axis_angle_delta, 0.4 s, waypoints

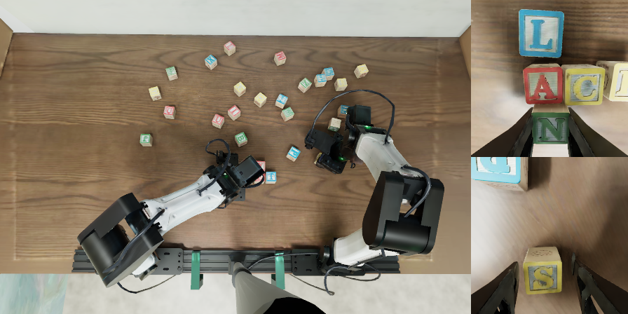R 302 -261 26, 11 18 -98, 88 -47 2, 49. L 207 31 30, 21 -1 -98, -1 -100 1, 29. Camera 29 18 909, 30 -1 -95, 1 -100 1

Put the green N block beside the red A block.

right position: -0.3 0.1 -0.3; rotation: -0.34 0.94 0.02 0.4; gripper: 5.0
left position: 0.1 0.4 -0.4; rotation: 0.45 0.48 0.76 1.2; gripper: 1.8
